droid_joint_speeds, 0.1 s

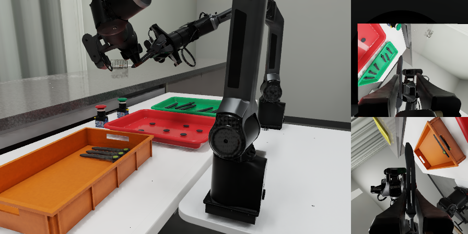R joints 15 95 -65 85 62 16, 320 -9 258, 15 95 -26, -57 -13 -81, 12. L joints -7 91 -61 -81 54 -17, 352 62 266, 35 -86 -38, 57 -13 81, 32. Camera -89 745 293, 39 -88 -27, -91 -41 0

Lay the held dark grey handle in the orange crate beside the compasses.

[0.07, 0.01, 0.01, 0.16, -0.08, 0.07, 1.00, -0.03, 0.02, 0.00, -0.10, 0.00, -0.01, 0.68]
